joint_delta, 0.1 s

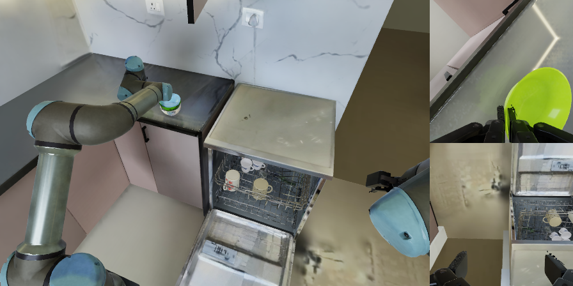R joints 45 -128 110 -96 -71 -40, 374 -367 -275, 50 -3 -87, 1 100 -3, 88. L joints 101 -43 59 -130 -78 64, 826 667 -565, 33 29 -90, 67 59 44, 6. Camera -83 -106 199, 68 26 -69, 36 -93 0

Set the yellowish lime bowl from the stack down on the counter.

L500505505493499500497
